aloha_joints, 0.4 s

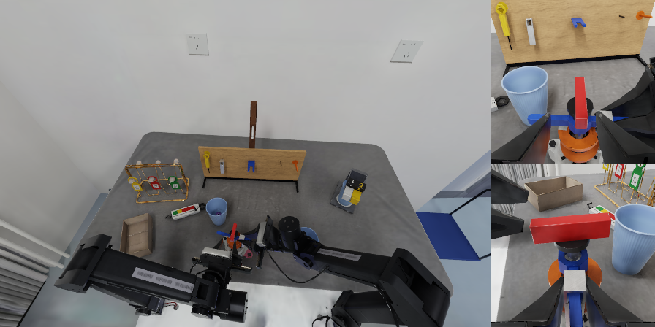R joints 48 78 27 28 -29 -14, 192 26 129, 18 91 -38, 98 -19 0, 16. L joints -94 79 47 -52 -73 -84, 152 69 182, 95 -10 -31, -10 -99 1, 38. Camera -101 2 845, 67 4 -75, 7 -100 1
[-1.635, 1.377, 0.823, -0.915, -1.277, -1.470, 0.42, 0.832, 1.369, 0.464, 0.494, -0.503, -0.236, 0.18]

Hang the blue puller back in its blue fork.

[-1.464, 1.312, 0.665, -0.287, -1.214, -0.909, 0.36, 0.832, 1.369, 0.464, 0.494, -0.503, -0.236, 0.00]
